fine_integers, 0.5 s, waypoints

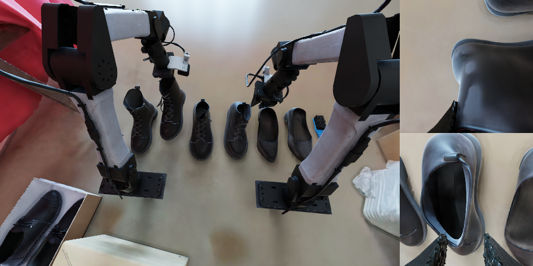R 339 -167 163, 2 28 -96, -6 -96 -28, 33. L 416 184 210, 14 -11 -98, -99 1 -14, 11. Camera -78 -1 719, 44 8 -89, 9 -100 -4
33880,-16720,16312,-28588,851,-126,3294,41568,18415,21037,-21734,22234,-2770,1130

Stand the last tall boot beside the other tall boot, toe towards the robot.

33879,-16720,16311,-28580,857,-150,3400,37683,18361,18815,-22460,22163,-637,0
